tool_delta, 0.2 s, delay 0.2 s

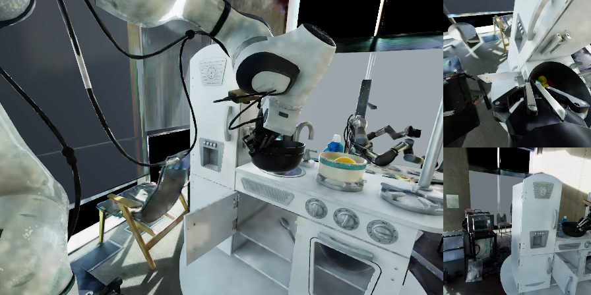R 102 157 592, -19 79 59, 82 -20 53, 10. Camera 699, 1 24 97, 100 -3 0

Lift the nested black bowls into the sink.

R512572525498501501490
